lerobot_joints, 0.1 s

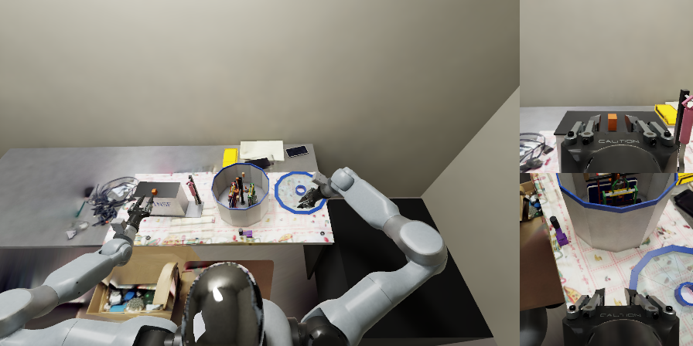R joints -118 -33 74 83 64 -21 -52, 555 -267 178, 21 46 -86, 91 -41 1, 31. L joints 89 17 -25 -104 -101 -28 -9, 603 439 240, 98 -9 -20, -9 -100 0, 39. Camera -51 -62 1164, 64 -2 -77, -5 -100 -2
{"right_j1.pos": -118.0, "right_j2.pos": -33.3, "right_j3.pos": 73.7, "right_j4.pos": 82.5, "right_j5.pos": 64.2, "right_j6.pos": -21.5, "right_j7.pos": -52.3, "right_grip.pos": 31, "left_j1.pos": 88.9, "left_j2.pos": 17.5, "left_j3.pos": -24.7, "left_j4.pos": -104.4, "left_j5.pos": -100.8, "left_j6.pos": -28.3, "left_j7.pos": -9.0, "left_grip.pos": 39}

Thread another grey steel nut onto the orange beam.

{"right_j1.pos": -117.1, "right_j2.pos": -25.6, "right_j3.pos": 70.0, "right_j4.pos": 85.3, "right_j5.pos": 60.6, "right_j6.pos": -18.5, "right_j7.pos": -51.2, "right_grip.pos": 38, "left_j1.pos": 88.9, "left_j2.pos": 17.5, "left_j3.pos": -24.7, "left_j4.pos": -104.4, "left_j5.pos": -100.8, "left_j6.pos": -28.3, "left_j7.pos": -9.0, "left_grip.pos": 40}
